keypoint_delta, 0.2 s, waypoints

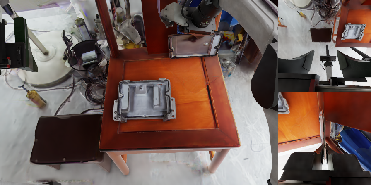R 132 561 526, -29 91 29, 5 -29 96, 6. L -329 380 302, 0 88 47, 100 0 0, 87. Camera 691, -10 86 49, 99 11 0

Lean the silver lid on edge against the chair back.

R500492488500498507499502495 L500500500
